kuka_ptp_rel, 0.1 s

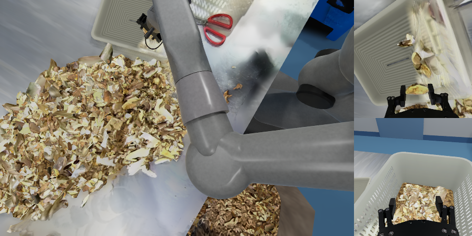R joints -6 12 34 -125 1 48 49, 459 -337 312, 93 25 -29, 26 -97 1, 71. L joints -55 29 71 -77 22 35 -59, 540 130 71, 37 -8 -93, -92 12 -37, 40. Camera 298 376 768, 4 -7 -100, -86 -50 1

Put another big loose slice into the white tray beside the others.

L: PTP_REL {A1 0.41, A2 -0.25, A3 0.01, A4 0.57, A5 0.06, A6 -0.35, A7 0.54}
L: GRIP(0.0)
